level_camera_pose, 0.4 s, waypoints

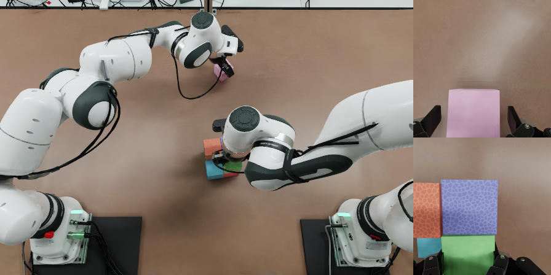R 86 924 268, 0 100 0, 99 0 15, 59. L 71 982 706, 26 95 17, 55 0 -84, 89. Camera 1022, 0 93 36, 100 0 0
R522731317500600500599500515059 L518745427526595517555500416089

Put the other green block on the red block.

R522731317500600500599500515018 L517745426525595516555500416089
